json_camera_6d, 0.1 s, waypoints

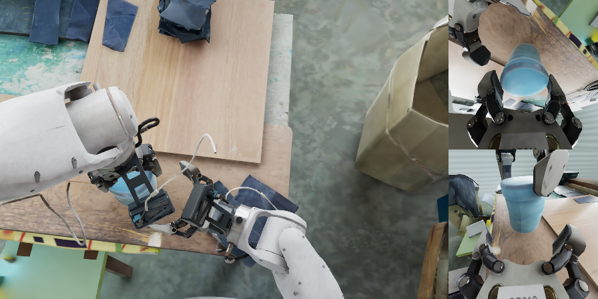R -122 83 877, -92 -36 12, 38 -87 32, 126. L -171 49 833, 1 35 94, -88 44 -16, 93. Camera 930, 0 -34 -94
{"right": {"position": [-0.122, 0.083, 0.877], "rotation": [0.007, -0.339, -0.941, 0.382, -0.869, 0.316], "gripper": 0.126}, "left": {"position": [-0.171, 0.049, 0.833], "rotation": [0.467, 0.828, -0.309, -0.884, 0.440, -0.156], "gripper": 0.093}}

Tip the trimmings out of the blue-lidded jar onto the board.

{"right": {"position": [-0.154, 0.071, 0.881], "rotation": [-0.001, -0.349, -0.937, 0.406, -0.856, 0.319], "gripper": 0.119}, "left": {"position": [-0.172, 0.045, 0.828], "rotation": [0.470, 0.830, -0.300, -0.882, 0.447, -0.147], "gripper": 0.071}}
